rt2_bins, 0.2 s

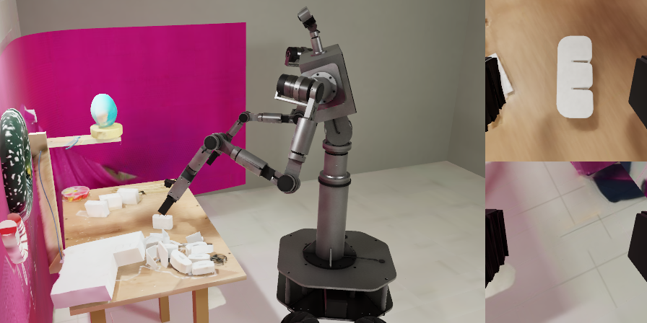R 656 -388 -60, 60 3 -80, 2 -100 -2, 72. L 647 522 94, 57 -1 -82, -2 -100 0, 72. Base. Camera 187 2079 843, 11 -93 -34, -99 -12 0

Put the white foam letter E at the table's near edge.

0 128 128 128 128 128 128 0 137 122 103 128 129 126 60 128 128 128
